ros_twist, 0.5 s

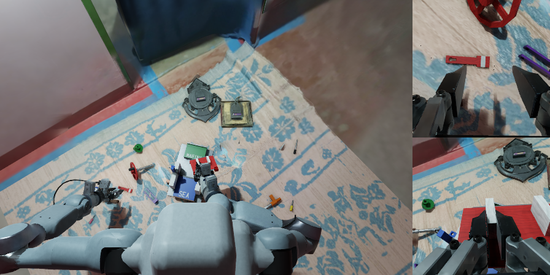R 372 20 333, 75 29 -59, 26 -95 -14, 9. L 278 449 130, 37 -29 -88, -22 -95 22, 49. Camera 48 -24 1555, 35 0 -94, 0 -100 0

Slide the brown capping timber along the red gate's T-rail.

right_twist: {linear: {x: 0.000, y: 0.000, z: 0.000}, angular: {x: 0.00, y: 0.00, z: 0.00}}
right_gripper: {position: 0.000}
left_twist: {linear: {x: -0.014, y: 0.094, z: -0.045}, angular: {x: 0.27, y: 0.17, z: 0.09}}
left_gripper: {position: 0.050}
